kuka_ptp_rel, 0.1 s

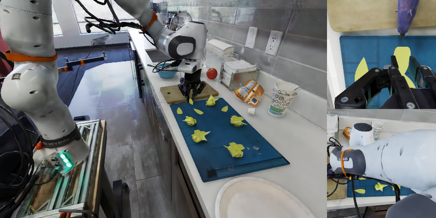R joints 10 16 1 -122 1 139 103, 564 121 41, 0 3 -100, 100 -5 -1, 24. Camera 289 -535 451, 17 82 -55, 97 -22 -4

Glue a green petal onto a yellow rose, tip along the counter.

PTP_REL {A1 0.09, A2 0.34, A3 0.03, A4 0.12, A5 0.01, A6 0.15, A7 0.06}
GRIP(0.2)
